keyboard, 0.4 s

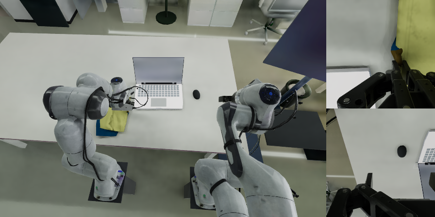R 353 725 456, 6 88 48, -100 3 6, 88. L -274 1091 612, 0 100 0, -100 0 4, 10. Camera 1129, 0 87 49, 100 0 0

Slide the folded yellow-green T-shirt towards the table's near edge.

R> a37 f16 w9 k2 L> d7 f4 z13
